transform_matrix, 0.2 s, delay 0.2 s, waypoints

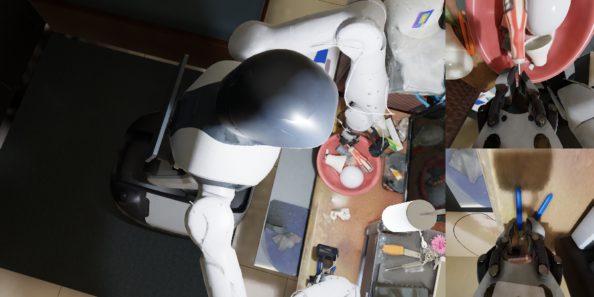R 406 -315 31, 1 9 -100, 100 4 1, 22. L 384 170 107, 11 -12 -99, -51 -86 5, 6. Camera 51 -291 1393, -7 24 -97, 97 26 0
right matrix: -0.040 0.999 0.008 0.406 0.995 0.039 0.088 -0.315 0.088 0.011 -0.996 0.031; gripper: 0.022
left matrix: 0.854 -0.510 0.106 0.384 -0.498 -0.859 -0.117 0.170 0.151 0.047 -0.987 0.107; gripper: 0.006

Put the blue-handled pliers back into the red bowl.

right matrix: -0.043 0.999 0.001 0.405 0.995 0.043 0.086 -0.314 0.086 0.005 -0.996 0.019; gripper: 0.000
left matrix: 0.852 -0.504 0.140 0.380 -0.488 -0.862 -0.135 0.174 0.189 0.047 -0.981 0.073; gripper: 0.020
